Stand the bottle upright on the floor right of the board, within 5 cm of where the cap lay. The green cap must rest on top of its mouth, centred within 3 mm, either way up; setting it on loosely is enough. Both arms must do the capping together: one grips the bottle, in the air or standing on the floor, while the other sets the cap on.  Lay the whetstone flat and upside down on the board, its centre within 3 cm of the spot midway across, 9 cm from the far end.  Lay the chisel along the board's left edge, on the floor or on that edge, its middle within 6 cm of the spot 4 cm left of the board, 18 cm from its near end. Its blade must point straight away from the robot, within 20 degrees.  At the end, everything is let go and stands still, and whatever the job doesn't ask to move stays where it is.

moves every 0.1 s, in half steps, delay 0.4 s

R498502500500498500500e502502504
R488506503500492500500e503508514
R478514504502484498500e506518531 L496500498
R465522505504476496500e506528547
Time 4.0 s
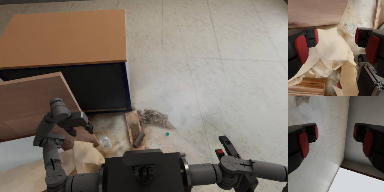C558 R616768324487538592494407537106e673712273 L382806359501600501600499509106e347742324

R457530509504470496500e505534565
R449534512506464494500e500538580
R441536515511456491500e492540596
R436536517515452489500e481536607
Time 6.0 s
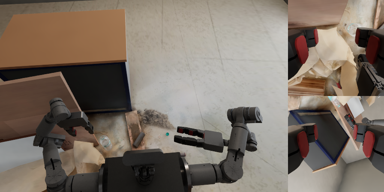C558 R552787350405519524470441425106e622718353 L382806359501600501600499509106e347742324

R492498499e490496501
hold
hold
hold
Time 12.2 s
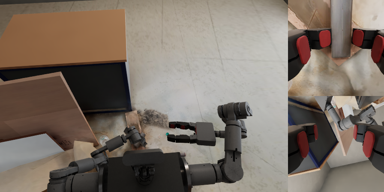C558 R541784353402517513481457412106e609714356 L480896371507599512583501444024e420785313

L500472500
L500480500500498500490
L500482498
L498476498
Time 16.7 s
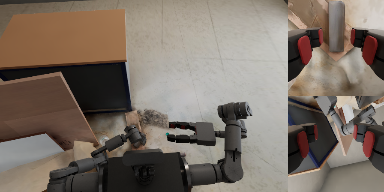C558 R541784353402517513481457412106e609714356 L483886370508599513582501443081e420785313

L500500500500500500505
hold
L500500500500500500511
hold
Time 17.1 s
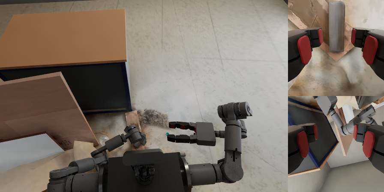C558 R541784353402517513481457412106e609714356 L483886370508599513582501443089e420785313

hold
L500500500500500500512
hold
L500500500500500500509
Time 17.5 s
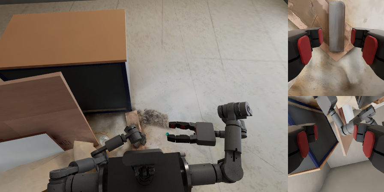C558 R541784353402517513481457412106e609714356 L483886370508599513582501443081e420785313

L500500500500500500508
hold
L500508500500500500509
L500516500
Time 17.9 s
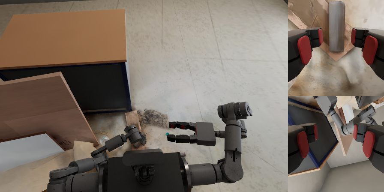C558 R541784353402517513481457412106e609714356 L483886370508599513582501443089e420785313

L500518500
L500516500500500500512
L500514500
L500512500
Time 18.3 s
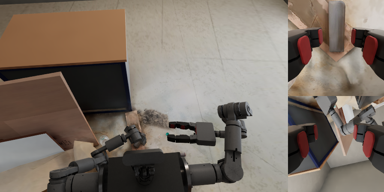C558 R541784353402517513481457412106e609714356 L483888370508599513582500443079e420785313

L500512500500500500517
L500510500
L500508500500500500508
L500508500
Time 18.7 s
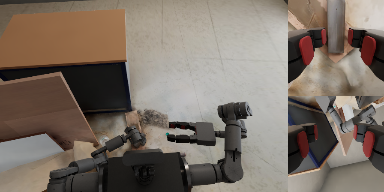C558 R541784353402517513481457412106e609714356 L483890369508599512582500443069e420785313

L500508500500500500495
L500506500500500500508
L500506500500500500506
L500506500
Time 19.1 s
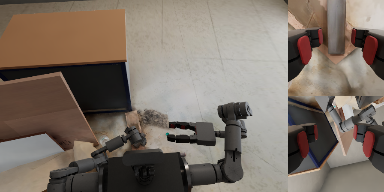C558 R541784353402517513481457412106e609714356 L483893370508599512582500443080e420786312

L500506500500502500512
L500504500
L500504500
L500504500500500500516
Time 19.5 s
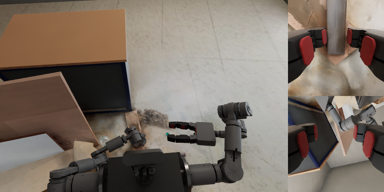C558 R541784353402517513481457412106e609714356 L483894370508599512582500443075e420786312

L502504500500500500490
L500506500
L500506500500500500525
hold
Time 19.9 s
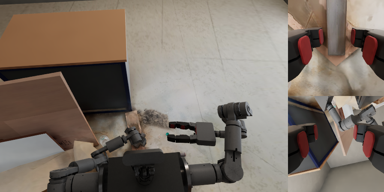C558 R541784353402517513481457412106e609714356 L483895370508599512582500443081e420786312

L500504500500500500487
hold
L500502500500500500460
L498502500500500500460
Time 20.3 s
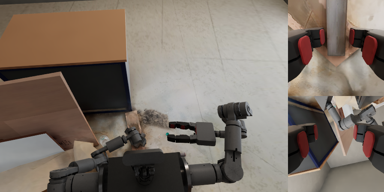C558 R541784353402517513481457412106e609714356 L482896370508599512582500443067e420786312

L500502500500500500469
L500500500500500500477
L500500500500500500483
L500500500500500500484
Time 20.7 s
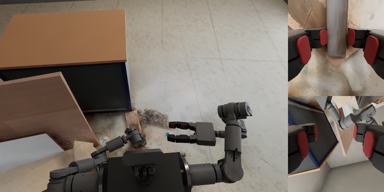C558 R541784353402517513481457412106e609714356 L482897369508599512582500443040e421786312

L500500500500500500484
hold
hold
L500474502e500496506
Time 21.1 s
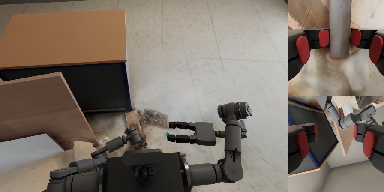C558 R541784353402517513481457412106e609714356 L482898369508599512582500443029e420786312

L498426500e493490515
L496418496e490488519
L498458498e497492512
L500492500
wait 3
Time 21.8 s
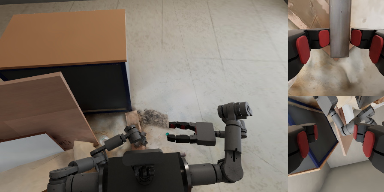C558 R541784353402517513481457412106e609714356 L483885370509599513582500443016e419785314

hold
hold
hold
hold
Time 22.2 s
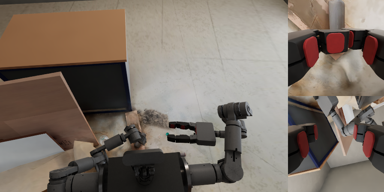C558 R541784353402517513481457412106e609714356 L482884369508599512582500443001e419784315

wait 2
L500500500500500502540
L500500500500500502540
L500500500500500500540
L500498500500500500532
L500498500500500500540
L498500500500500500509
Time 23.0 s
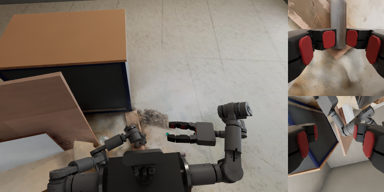C558 R541784353402517513481457412106e609714356 L482885369508599512582501443025e419784315

L500500500500500500516
hold
L500500500500500500510
L498500502
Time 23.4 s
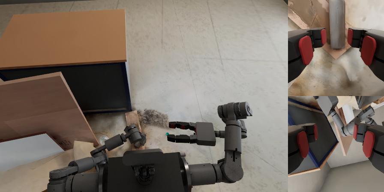C558 R541784353402517513481457412106e609714356 L482885369508599512582500443072e419784315

L498500502500500500512
L500500500500500500506
hold
L500500500500500500514
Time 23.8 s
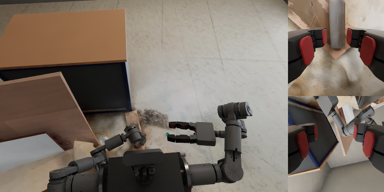C558 R541784353402517513481457412106e609714356 L482885369508599512582500443072e419784315

hold
L500500500500500500505
L500500500500500500510
hold
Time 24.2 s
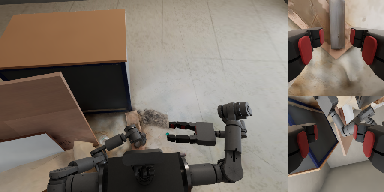C558 R541784353402517513481457412106e609714356 L482885369508599512582501443078e419784315

L500500500500500500510
L500500500500500500505
hold
L500500500500500500512
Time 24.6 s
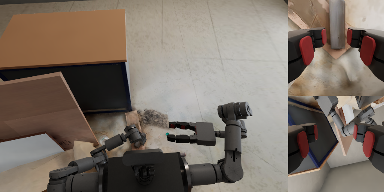C558 R541784353402517513481457412106e609714356 L482885369508599512582501443072e419784315

hold
hold
L500500500500500500517
hold
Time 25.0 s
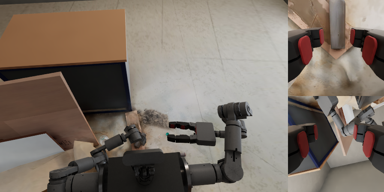C558 R541784353402517513481457412106e609714356 L482885369508599512582501443080e419784315

L500500500500500500507
L500500502500500500511
hold
L500500500500500500513
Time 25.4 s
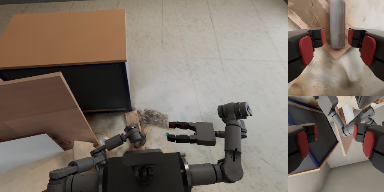C558 R541784353402517513481457412106e609714356 L482885369508599512582501443072e419784315

hold
hold
L500500500500500500514
hold
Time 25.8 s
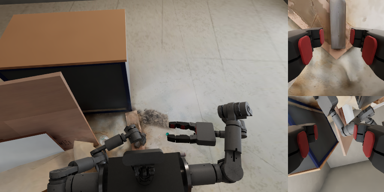C558 R541784353402517513481457412106e609714356 L482885369508599512582501443081e419784315

L500500500500500500505
L500500500500500500513
hold
L500500500500500500514
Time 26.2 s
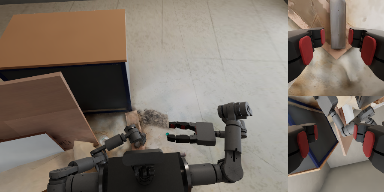C558 R541784353402517513481457412106e609714356 L482885369508599512582501443072e419784315

hold
hold
L500500500500500500511
hold
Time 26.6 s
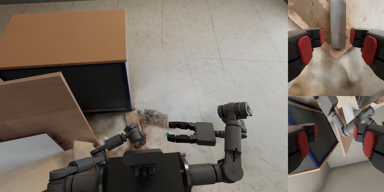C558 R541784353402517513481457412106e609714356 L482885369508599512582501443081e419784315

hold
L500500500500500500517
hold
L500500500500500500507
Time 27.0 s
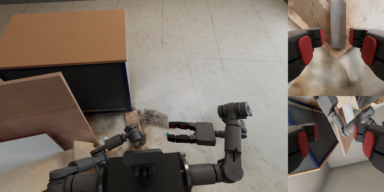C558 R541784353402517513481457412106e609714356 L482885369508599512582501443070e419784315

L500500500500500500510
L500500500
L500502498500500500510
L500500500
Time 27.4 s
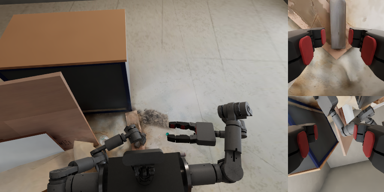C558 R541784353402517513481457412106e609714356 L482885369508599512582501443077e419784315

hold
L500500500500500500513
hold
hold
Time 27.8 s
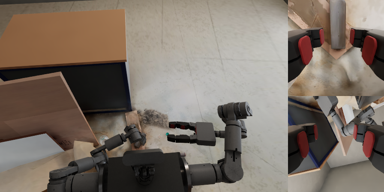C558 R541784353402517513481457412106e609714356 L482885369508599512582501443081e419784315

L500500500500500500512
hold
hold
L500500500500500500512
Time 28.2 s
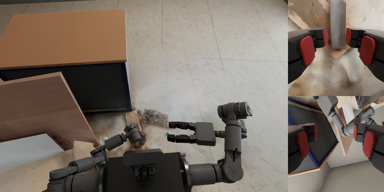C558 R541784353402517513481457412106e609714356 L482885369508599512582501443070e419784315

hold
L500500500500500500507
L498500500500500500509
hold
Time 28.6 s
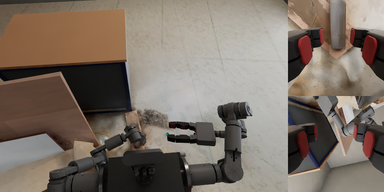C558 R541784353402517513481457412106e609714356 L482885369508599512582501443076e419784315

L500500500500500500510
hold
hold
L500500500500500500515
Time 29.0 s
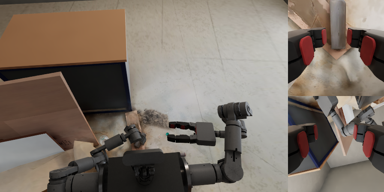C558 R541784353402517513481457412106e609714356 L482885369508599512582501443072e419784315

hold
hold
L500500500500500500511
hold
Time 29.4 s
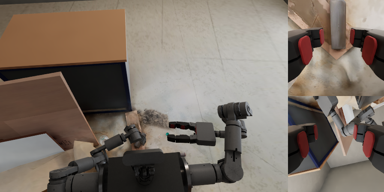C558 R541784353402517513481457412106e609714356 L482885369508599512582501443080e419784315

hold
L500500500500500500517
hold
L500500500500500500507
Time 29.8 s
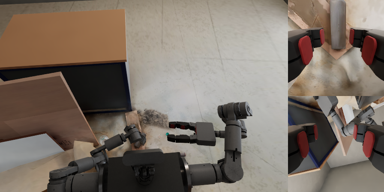C558 R541784353402517513481457412106e609714356 L482885369508599512582501443068e419784315

L500500500500500500509
hold
L500500500500500500512
hold
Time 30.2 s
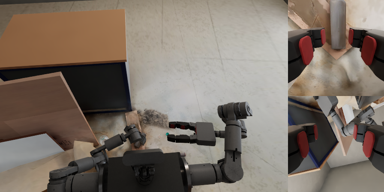C558 R541784353402517513481457412106e609714356 L482885369508599512582501443077e419784315

hold
L500500500500500500515
hold
L500500500500500500505
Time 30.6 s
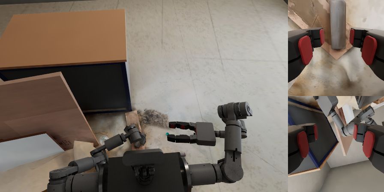C558 R541784353402517513481457412106e609714356 L482885369508599512582501443068e419784315

L504516500500500500513e502498500
L512548501e504496504
L512572503500500500509e503492508
L508560503500500500507e502494506
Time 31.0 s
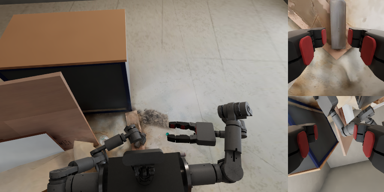C558 R541784353402517513481457412106e609714356 L482885369508599512582501443075e419784315

L504524502e502496504
L502504502500500500510
hold
L500500500500500500509
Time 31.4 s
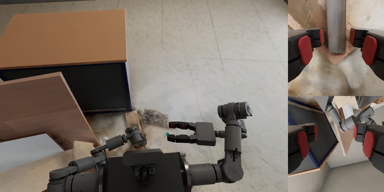C558 R541784353402517513481457412106e609714356 L483895369508599512582500443074e420783315

hold
hold
L498500502500500500508
L500500502
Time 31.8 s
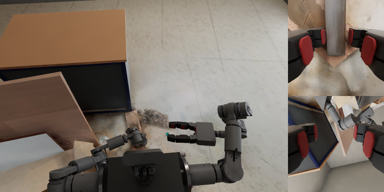C558 R541784353402517513481457412106e609714356 L484896369508599512582500443075e420782316

hold
hold
hold
L498502500502500500495
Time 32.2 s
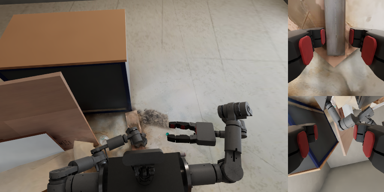C558 R541784353402517513481457412106e609714356 L484896369508599512582500443076e420783316

L498504502502500500495
L498504502500500500496
L498502502500500500495e511510483
L498504502500500500509e512512481
L498502500500500500495
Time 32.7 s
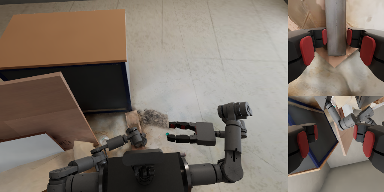C558 R541784353402517513481457412106e609714356 L484897370508599512582501443065e420783316

L500500500500500500495
L498500500500500500495
L498502500500500500495
L498502498500500500495
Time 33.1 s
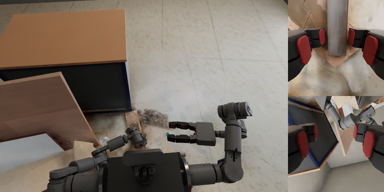C558 R541784353402517513481457412106e609714356 L484897370508599513582501442058e421784314

L500500500500500500495
L500500500500500500495
L500500500500500500495
L500500500500500500495
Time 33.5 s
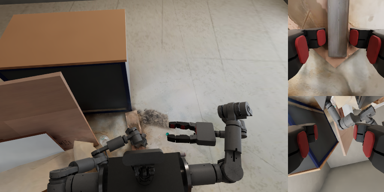C558 R541784353402517513481457412106e609714356 L484897370508599512582501443045e421784313

L500500500500500500495
L500500500500500500495
L502500500500500500495
L502500502500500500482
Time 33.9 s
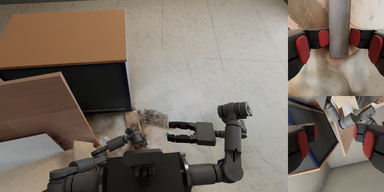C558 R541784353402517513481457412106e609714356 L483897370508599512582501443031e421785313

hold
hold
hold
hold
hold
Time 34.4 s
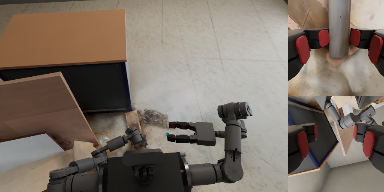C558 R541784353402517513481457412106e609714356 L483898370507599512582501443031e421784313

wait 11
L500502500500500500514
L500504500500500500510
L500504500500500500510
L500504500500500500520
L500504500500500500520
L500500500
L500500500500500500506
L498498498500500500516
